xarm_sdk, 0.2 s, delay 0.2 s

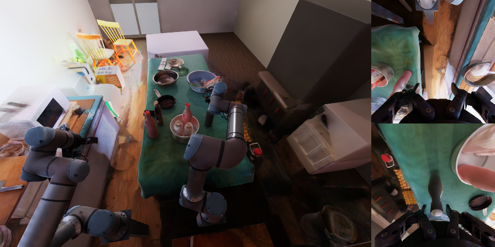R 704 -454 286, 49 -10 -87, 20 98 0, 59. L 371 368 399, 46 0 -89, -3 100 -1, 88. Camera -129 -112 1110, 62 -9 -78, -14 -99 0
right.set_servo_cartesian([704.1, -453.5, 286.4, 179.7, 29.8, 168.4])
right.set_gripper_position(575)
left.set_servo_cartesian([371.3, 368.4, 399.0, -179.2, 27.3, -178.2])
left.set_gripper_position(849)

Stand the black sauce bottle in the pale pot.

right.set_servo_cartesian([705.7, -453.8, 279.7, 179.7, 29.7, 168.3])
right.set_gripper_position(574)
left.set_gripper_position(850)
